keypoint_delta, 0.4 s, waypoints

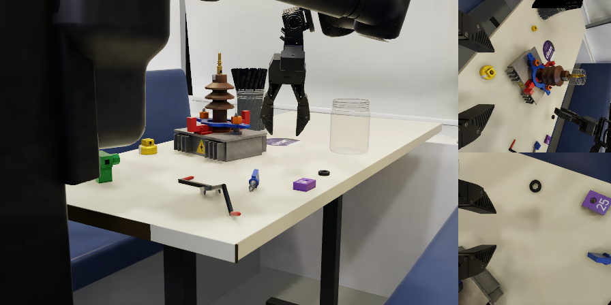R 128 207 1233, 0 97 23, -99 -3 11, 53. L -311 93 1375, 79 61 5, 6 0 -100, 84. Camera 297, 0 21 98, 100 0 0

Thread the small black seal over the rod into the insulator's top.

R571533464511505433488507471 L500500500500500496499500505
